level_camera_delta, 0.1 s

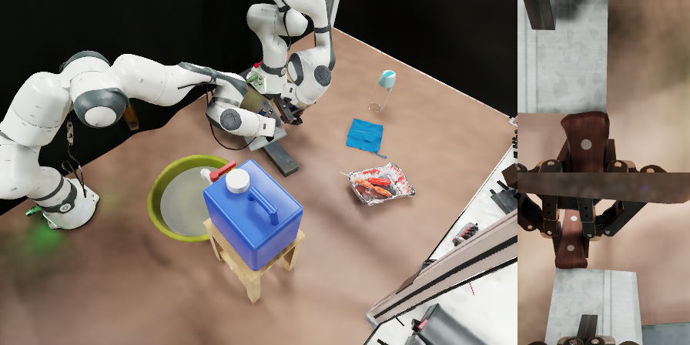R 46 923 853, 39 73 55, 51 33 -80, 1. L 117 942 940, -28 90 33, -48 -43 76, 28. Camera 1004, 0 82 57, 100 0 0

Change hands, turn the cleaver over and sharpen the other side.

R508515507497498499499 L489505516491498495472
